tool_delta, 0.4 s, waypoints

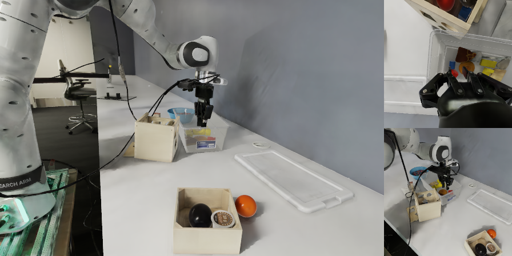R 50 265 832, -4 99 -12, -36 10 93, 39. Camera 366, 1 32 95, 100 -3 0

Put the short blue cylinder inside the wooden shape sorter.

R481492566498502511499
